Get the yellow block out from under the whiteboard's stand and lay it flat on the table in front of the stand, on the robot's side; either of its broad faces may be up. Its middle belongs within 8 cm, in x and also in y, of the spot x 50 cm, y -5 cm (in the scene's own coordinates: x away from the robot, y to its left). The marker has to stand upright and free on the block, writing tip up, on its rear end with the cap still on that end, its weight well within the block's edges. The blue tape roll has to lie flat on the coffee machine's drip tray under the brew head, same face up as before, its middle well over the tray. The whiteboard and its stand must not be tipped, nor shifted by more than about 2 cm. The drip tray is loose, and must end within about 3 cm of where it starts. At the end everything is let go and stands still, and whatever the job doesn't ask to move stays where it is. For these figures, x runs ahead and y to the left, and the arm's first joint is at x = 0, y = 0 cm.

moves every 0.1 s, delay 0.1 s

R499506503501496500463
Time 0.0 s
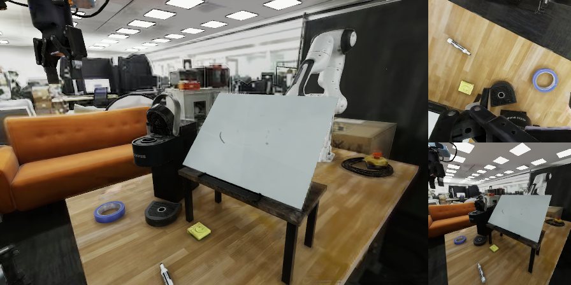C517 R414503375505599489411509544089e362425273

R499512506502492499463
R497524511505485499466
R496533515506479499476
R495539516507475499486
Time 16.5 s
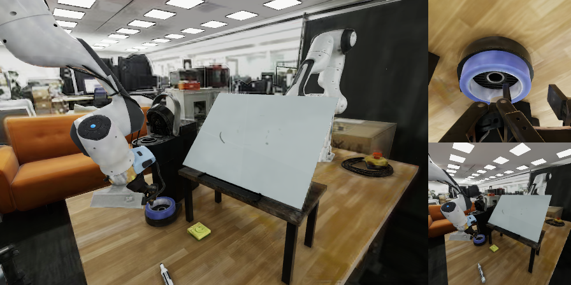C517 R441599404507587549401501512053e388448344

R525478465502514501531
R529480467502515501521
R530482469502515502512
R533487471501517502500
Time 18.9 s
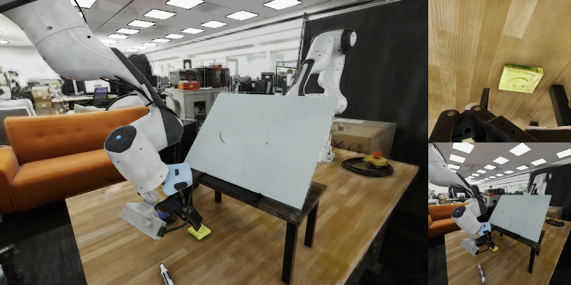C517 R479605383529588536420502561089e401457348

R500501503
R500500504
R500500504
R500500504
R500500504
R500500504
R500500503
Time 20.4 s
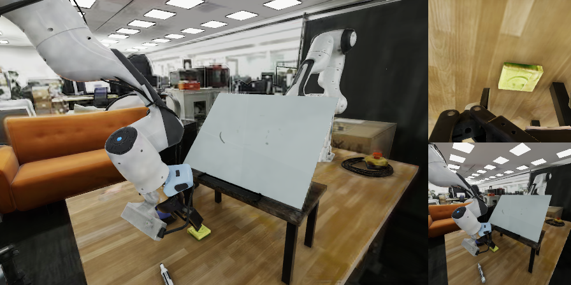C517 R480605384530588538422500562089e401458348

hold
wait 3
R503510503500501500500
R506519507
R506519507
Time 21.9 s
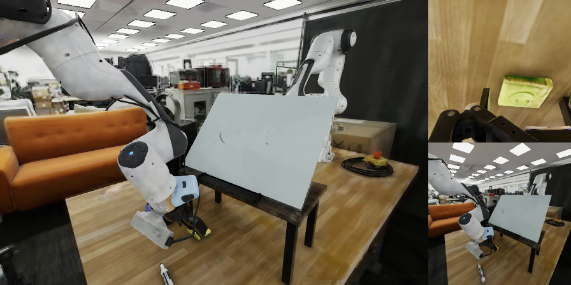C517 R483615388529588536422500563089e402469354

R505510505
R505510505
R504509504
R503507503
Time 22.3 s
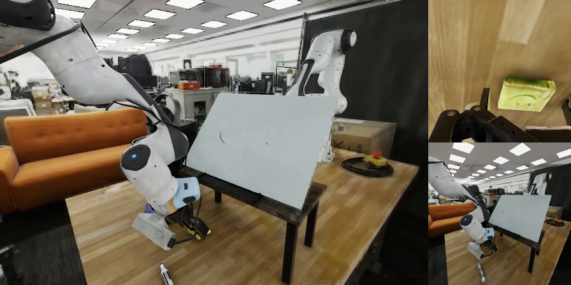C517 R484617389530588536422500563089e402471355

R503504502
R503502501
R502501501
R502501501
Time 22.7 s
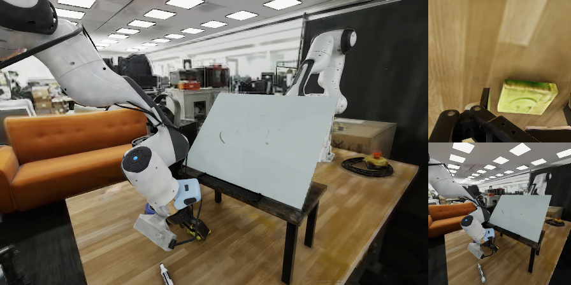C517 R484619389530589536422501563089e402472356

R502501500
R502501500
R502501500
R502501500
R502501500
R502501500
R502500499
R502499499
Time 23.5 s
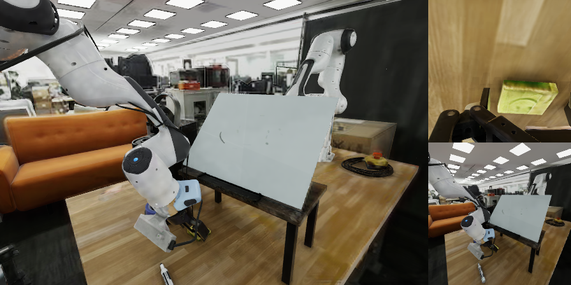C517 R484619390530588537424499565089e403472356

hold
hold
hold
hold
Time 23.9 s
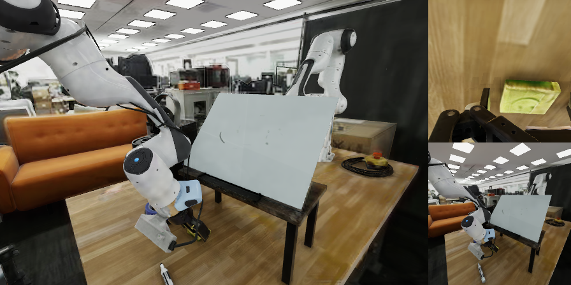C517 R485619390530588537424498565089e404472355

hold
hold
hold
hold
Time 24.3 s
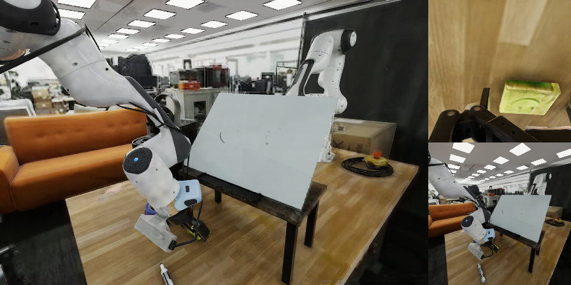C517 R485619389530588536424500565089e404473355

hold
R499499500501500500460
R499499500501500500460
R499499500501500500460
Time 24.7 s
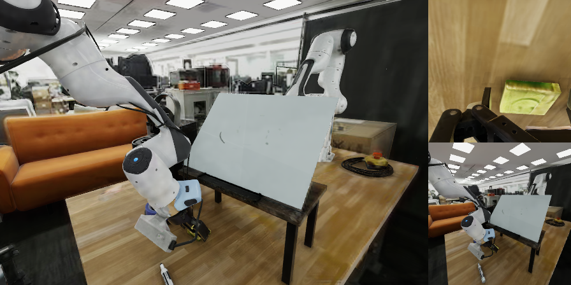C517 R485619389530588536424500564081e404473355

R499499500500499500460
R499499500500499500460
R499499500500500500460
R499499500500500500460
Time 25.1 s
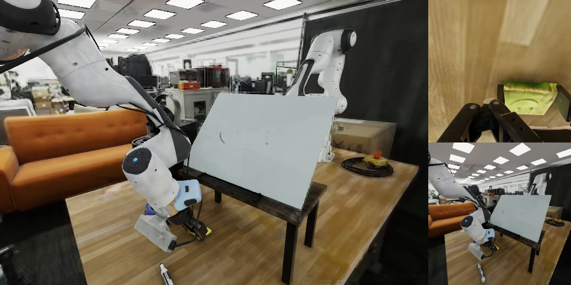C517 R485619389531588536423500564060e404472355

R499499500500500500460
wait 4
R496496496
R493492492
R485485484500499500490
R477478477500497500490
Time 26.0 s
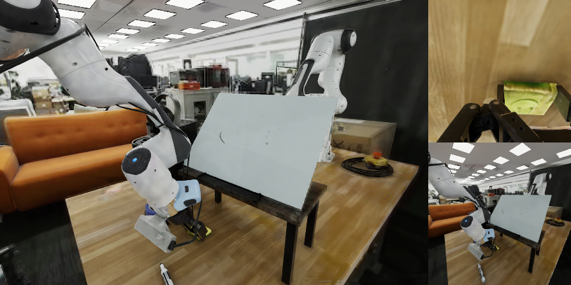C517 R484619389531588536424501565060e404472355

R464476479501492501490
R453477484502487501490
R454481489502487502490
R453488492502486502490
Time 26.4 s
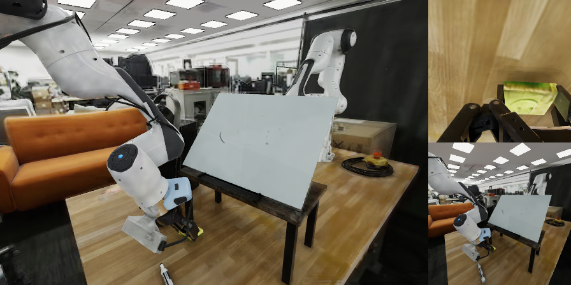C517 R477615384529588536419502559060e400466353

R457492494502486502490
R461496495503487501490
R469497496503489501490
R478501496502492501490
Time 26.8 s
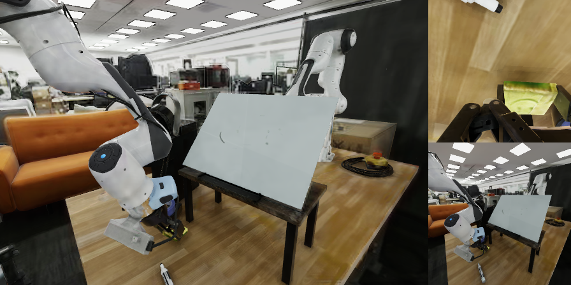C517 R466614383523589540412501548060e396461352

R486504497502495501490
R491506498502497501490
R493507498502498501490
R494508498
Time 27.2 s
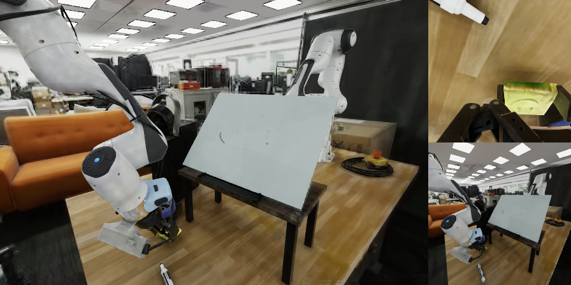C517 R462615383521589541410501544060e395460352

R495510498
R496512498
R496513498
R497511499
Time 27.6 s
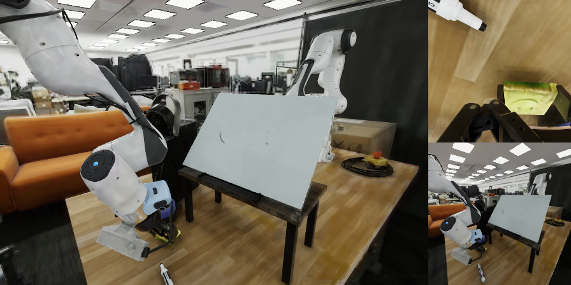C517 R461617382521588542410500543060e395461353

R498509500e493509508
R498506501e493508507
R499505502
R500504501
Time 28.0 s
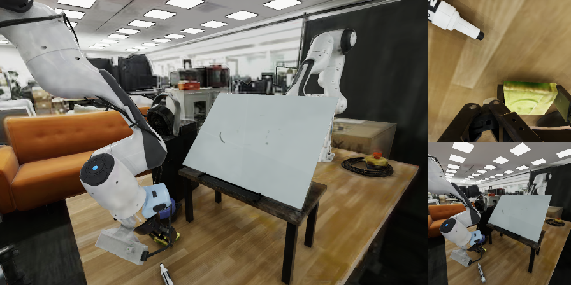C517 R460618382520588542410500543060e395463353

R501503501
R502503501
R502503501
R501503501
R501503501
R501503501
R501503501
R501503501
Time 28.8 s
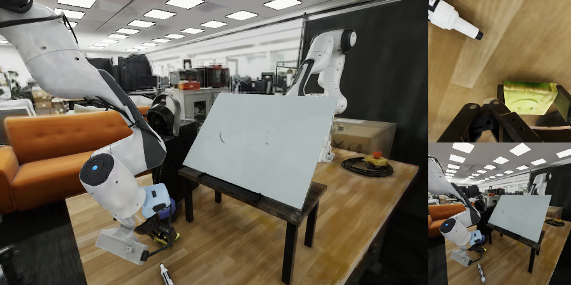C517 R460618382520588542409500543060e394463354

R500503500
R500503500
R499502500
hold
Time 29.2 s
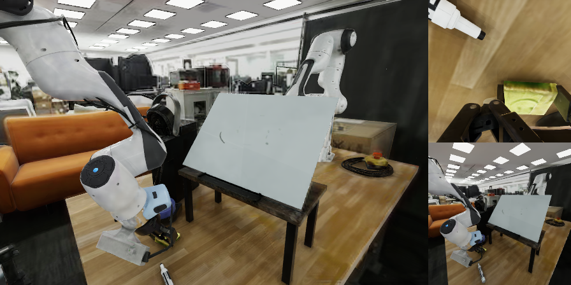C517 R461619382520588543409500542060e394464354

hold
hold
hold
hold
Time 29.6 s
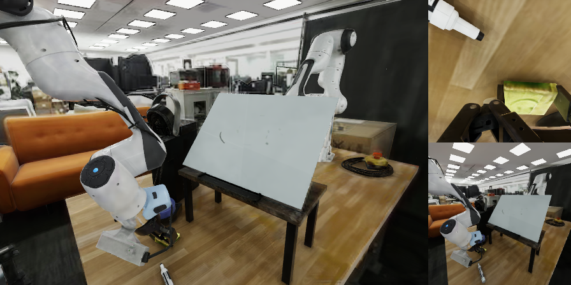C517 R460619382520588543409500542060e393464355

hold
R500501499500500500529
R500501499500499500529
R500501500500499500529
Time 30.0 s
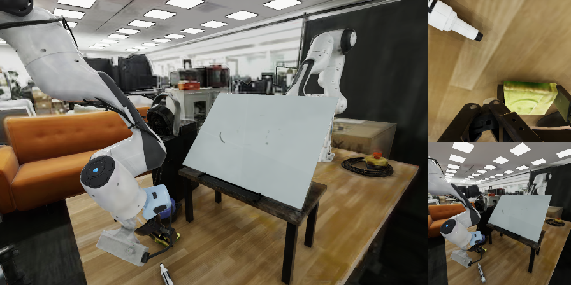C517 R460619382520588543410500543064e393464355

R500500500500499500521
R500500500500499500512
hold
hold
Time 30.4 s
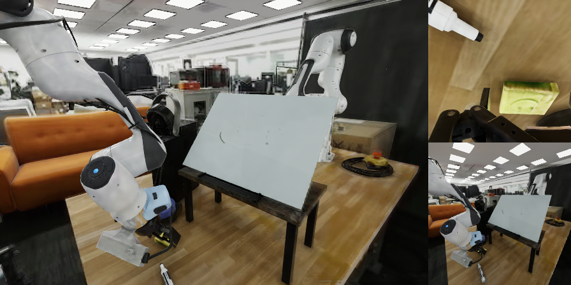C517 R461619382520588543410499543089e393464355

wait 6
R499493498
R498485496499498500500
R497471492496496501500
R494456489494495502500
R494452489492493504467
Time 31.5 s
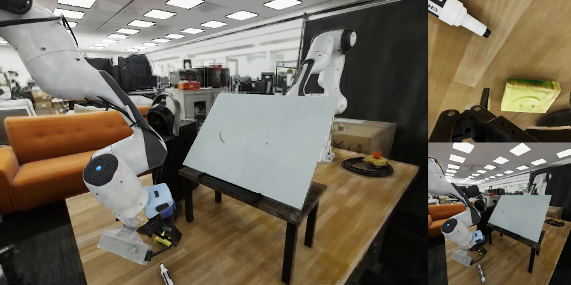C517 R461617381518589542408500539089e393462354

R493452490491492505467
R494459490490491505470
R495467490489492504481
R496473490489492504490
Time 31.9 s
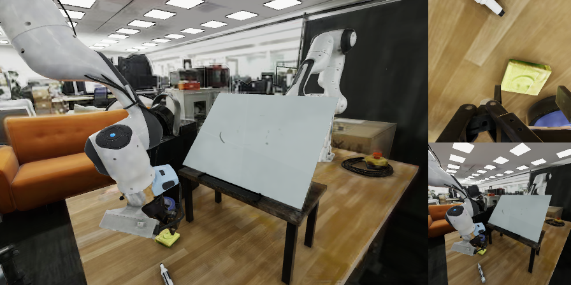C517 R461607379511594533404501529061e393454347

R496476490489491504500
R497476490488491503500
R499475489488490503500
R499473489486489502500
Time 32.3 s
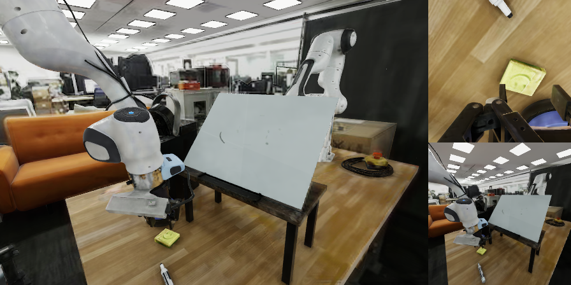C517 R462601377504598521401501517056e392449344

R496472490485488503500
R494472491483486502500
R494472490482485502500
R495475490482485501500
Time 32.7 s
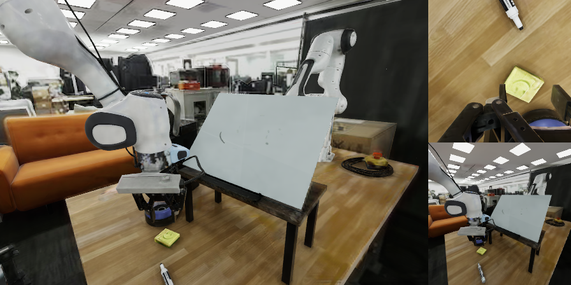C517 R463595374501600503400501502056e387447343

R498477490482485500500
R500482490482484498500
R503486489482484497500
R503494486481483496500e482510511
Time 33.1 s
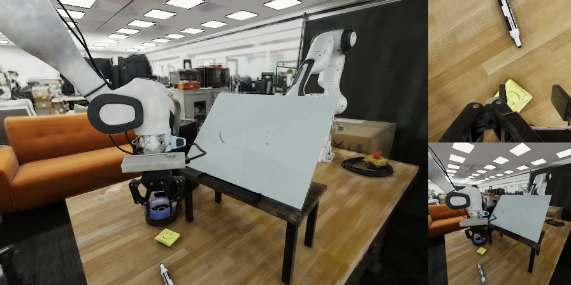C517 R462588371503599485401500483056e380446343

R504499484481483495500e482513514
R504511479482483494500
R504519475483482493500
R504527474485484494500
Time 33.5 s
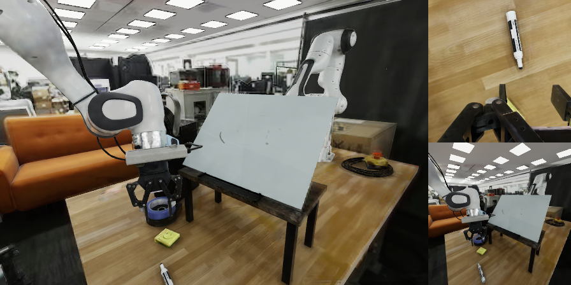C517 R463587367510595471406500467056e376448346

R505529475489486494500
R505528479492488496500
R505524483494490497500
R504517489497493498500
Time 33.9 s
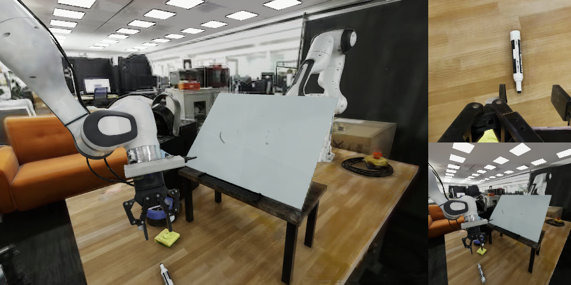C517 R464596358521589459411500454056e371456352

R503514493499495500500
R502512495500497501500
R502512496501497501500
R502512497502498502500
